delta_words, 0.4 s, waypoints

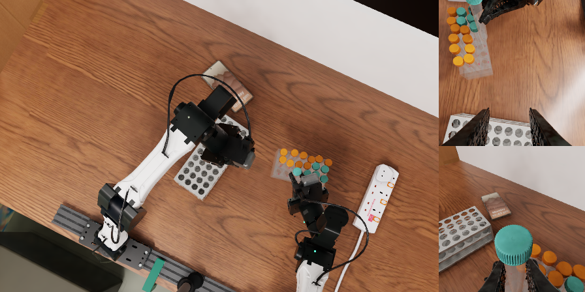R 199 1267 154, -30 34 89, 95 0 32, 14. L 46 1201 185, 55 76 -35, -45 -8 -89, 32. Camera 1470, 0 98 18, 100 0 0

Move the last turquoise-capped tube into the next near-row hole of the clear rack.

R right 20 down 36 away 10 tipnear 1 cw 5 close 5 L left 33 up 16 away 15 tipaway 2 cw 2 tipright 3 close 1
